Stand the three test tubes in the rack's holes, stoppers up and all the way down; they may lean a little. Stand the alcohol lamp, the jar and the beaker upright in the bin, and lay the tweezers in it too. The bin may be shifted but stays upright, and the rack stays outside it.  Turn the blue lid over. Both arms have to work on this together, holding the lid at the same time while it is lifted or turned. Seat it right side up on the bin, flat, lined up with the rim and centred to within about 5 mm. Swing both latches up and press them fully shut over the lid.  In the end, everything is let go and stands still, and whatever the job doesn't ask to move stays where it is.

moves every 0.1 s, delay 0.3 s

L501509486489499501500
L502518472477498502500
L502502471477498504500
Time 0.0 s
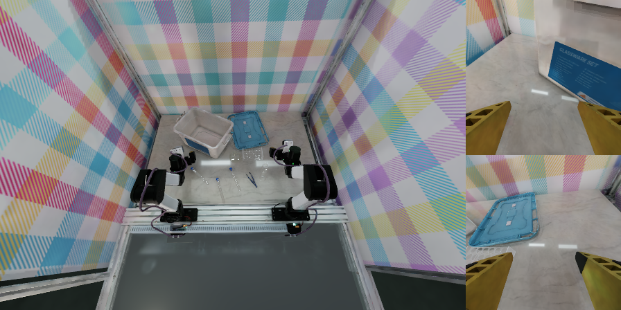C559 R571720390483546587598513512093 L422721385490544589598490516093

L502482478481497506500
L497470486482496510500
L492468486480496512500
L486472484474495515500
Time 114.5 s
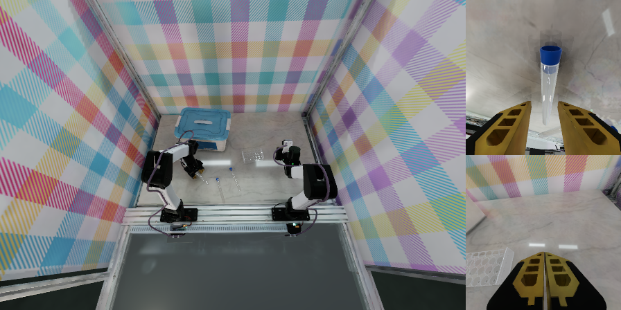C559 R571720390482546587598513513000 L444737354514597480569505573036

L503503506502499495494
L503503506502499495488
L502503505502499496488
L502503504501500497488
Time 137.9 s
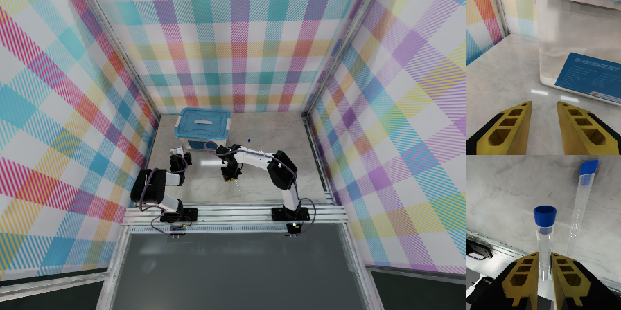C559 R495722338479595476592528527014 L422721385490543590598489516034

R545442563559496519500
R545441564563498512500
R549440564565501506500
R553447556561505501500
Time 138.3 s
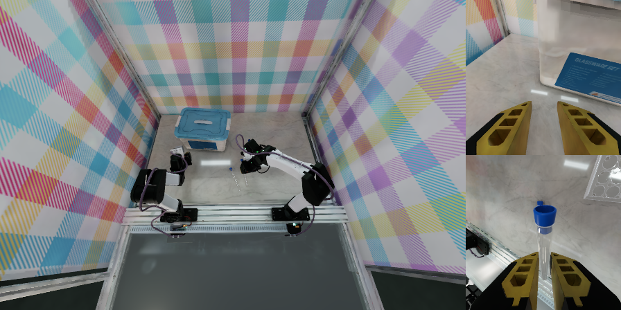C559 R519712351455588511584538540014 L422721385490543590598489516034

R556452549556508497500
R548464537543509496500
R539471529533509496500
R521468523526505499500
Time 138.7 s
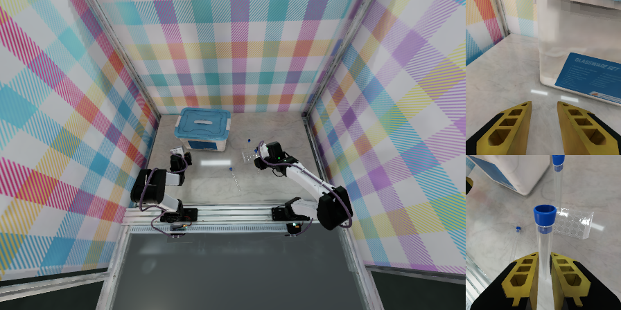C559 R538709362456574551585517549014 L422721385490543590598489516034

R509465519521503500500
R501461517519501502500
R499461516518501502500
R499462515517501503500
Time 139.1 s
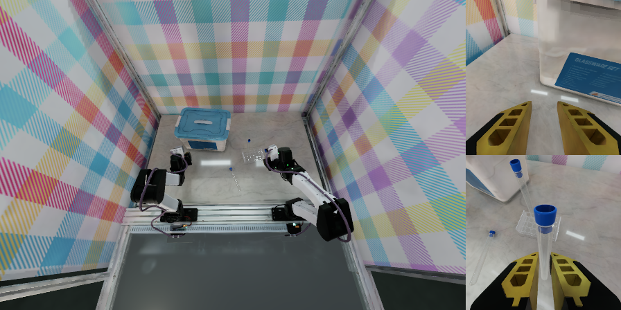C559 R548712365463568563589506545014 L422721385490543590598489516034

R499463514516502503500
R499467513514502503500
R499476510510501502500
R499485507506501501500
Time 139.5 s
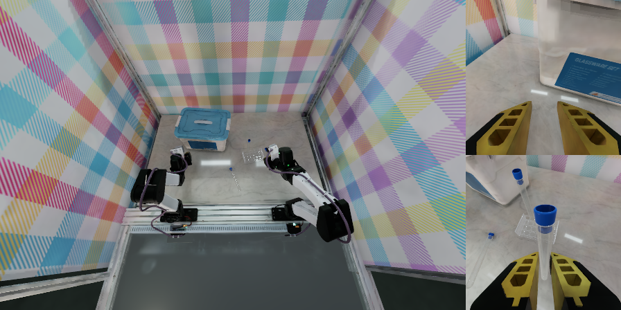C559 R548708367463564568589503546014 L422721385490543590598489516034

R498490505504500501500
R498493503
R499494502
R499496501
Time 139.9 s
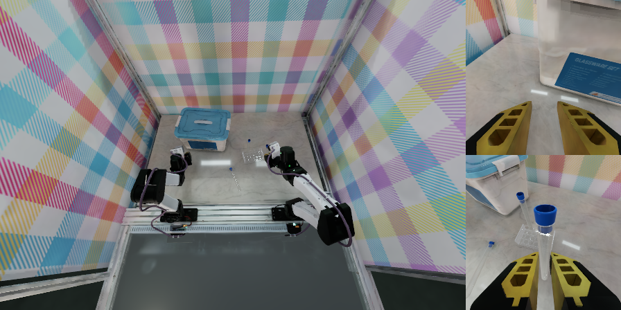C559 R548704369463558573589501545014 L422721385490543590598489516034

R499497500
R499497500
R500498501
hold
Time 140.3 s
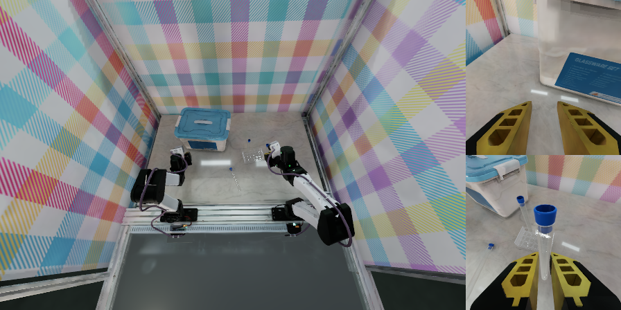C559 R548703370463557573589500545014 L422721385490543590598489516034

hold
hold
hold
hold
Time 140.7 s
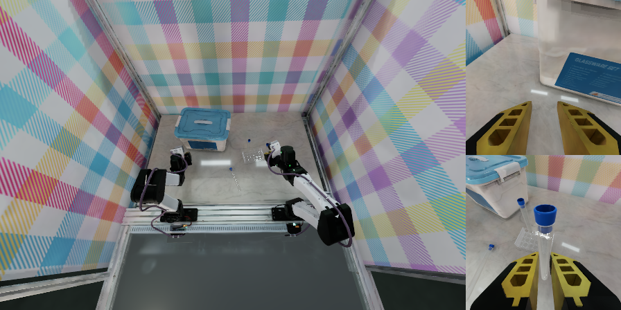C559 R548702370463556574589500545014 L422721385490543590598489516034

hold
R491477521514500506500
R483453542528501512500
R478460551530501513500
R476476550525500513500
R479496540517500510500
R482509533511500508500
R488512519507501506500
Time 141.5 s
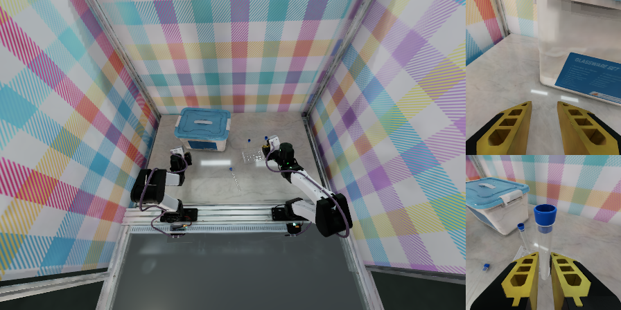C559 R544695381459539583589498545014 L422721385490543590598489516034

R494512509504501504500
R498511503503501504500
R501517499501502503500
R502531496496502501500
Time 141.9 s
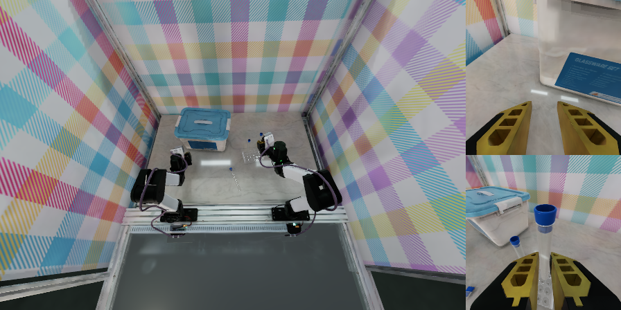C559 R538700391456528585589497546014 L422721385490543590598489516034

R503540493492502500500
R503535493492502500500
R503528493493502500500
R503522493495502500500
